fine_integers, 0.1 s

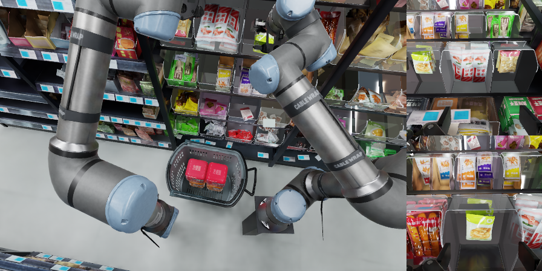R 522 -218 1245, 65 -9 -76, 14 99 0, 88. L 471 32 1407, 69 -10 -72, 14 99 0, 88. Camera -171 -4 1775, 47 2 -88, 3 -100 -1
52224,-21783,124465,1709,24216,-617,8760,47064,3222,140733,1679,23664,-699,8760

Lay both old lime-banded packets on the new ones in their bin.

51354,-21757,125186,1716,24178,-581,8760,47063,3223,140727,1680,23682,-688,8760
